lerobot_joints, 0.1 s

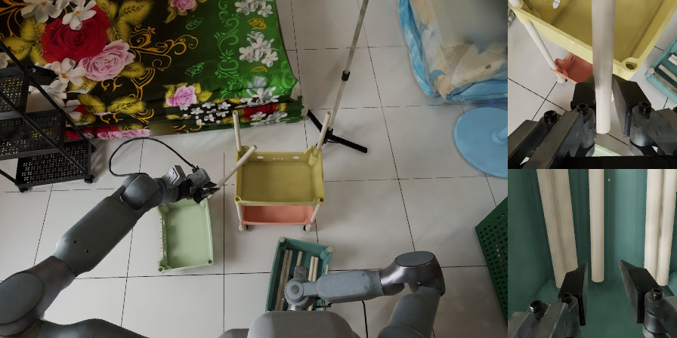R joints -14 58 -81 107 134 15 65, 197 -70 77, 0 -1 -100, -22 -97 1, 29. L joints -64 -24 111 -103 -76 22 30, 515 192 460, 34 -57 -75, -86 -52 0, 15. Camera 79 52 1532, 42 1 -91, -1 -100 -2
{"right_j1.pos": -14.5, "right_j2.pos": 57.9, "right_j3.pos": -81.3, "right_j4.pos": 106.6, "right_j5.pos": 133.5, "right_j6.pos": 15.4, "right_j7.pos": 65.1, "right_grip.pos": 29, "left_j1.pos": -63.9, "left_j2.pos": -24.1, "left_j3.pos": 111.3, "left_j4.pos": -102.6, "left_j5.pos": -76.5, "left_j6.pos": 22.3, "left_j7.pos": 30.4, "left_grip.pos": 14}

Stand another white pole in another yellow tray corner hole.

{"right_j1.pos": -14.7, "right_j2.pos": 58.3, "right_j3.pos": -81.1, "right_j4.pos": 105.7, "right_j5.pos": 133.8, "right_j6.pos": 15.3, "right_j7.pos": 64.8, "right_grip.pos": 29, "left_j1.pos": -64.8, "left_j2.pos": -24.3, "left_j3.pos": 112.3, "left_j4.pos": -102.6, "left_j5.pos": -76.9, "left_j6.pos": 21.7, "left_j7.pos": 30.4, "left_grip.pos": 0}
